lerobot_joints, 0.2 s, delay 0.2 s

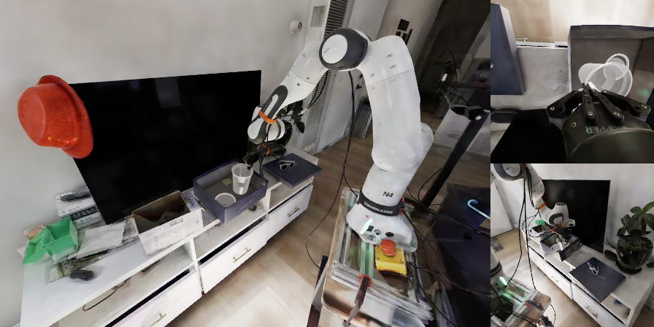R joints -19 30 6 -125 9 163 -6, 572 -117 154, 14 8 -99, 27 96 11, 3. Camera 147 682 742, 42 -74 -53, -86 -51 3
{"j1.pos": -18.6, "j2.pos": 29.7, "j3.pos": 5.9, "j4.pos": -124.9, "j5.pos": 8.8, "j6.pos": 162.9, "j7.pos": -5.9, "grip.pos": 3}

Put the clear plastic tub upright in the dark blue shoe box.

{"j1.pos": -19.1, "j2.pos": 29.5, "j3.pos": 6.3, "j4.pos": -125.4, "j5.pos": 9.5, "j6.pos": 163.1, "j7.pos": -6.5, "grip.pos": 0}
